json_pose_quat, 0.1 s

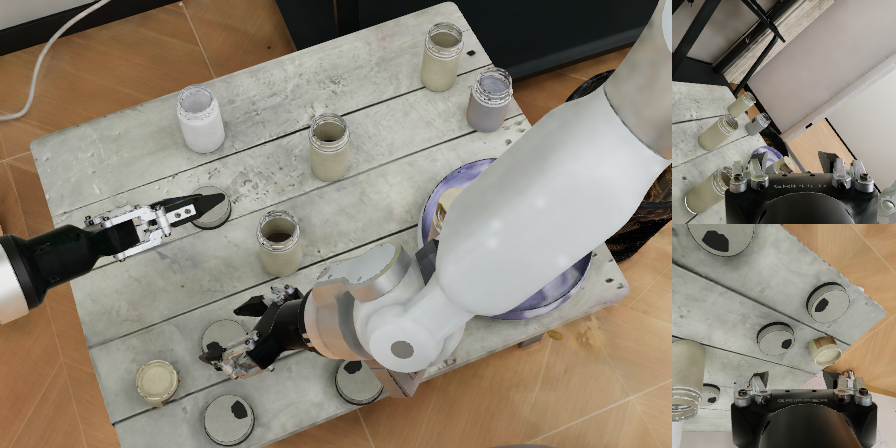R 455 150 393, 42 53 -74, -60 77 22, 66. L 535 121 555, 16 -96 -22, -57 -27 77, 62. Camera 123 156 1265, 42 -18 -89, -39 -92 0
{"right": {"position": [0.455, 0.150, 0.393], "rotation": [0.295, -0.264, 0.894, 0.209], "gripper": 0.066}, "left": {"position": [0.535, 0.121, 0.555], "rotation": [0.574, 0.757, -0.189, 0.249], "gripper": 0.062}}

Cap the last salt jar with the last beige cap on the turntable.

{"right": {"position": [0.446, 0.172, 0.382], "rotation": [0.310, -0.339, 0.865, 0.202], "gripper": 0.067}, "left": {"gripper": 0.063}}
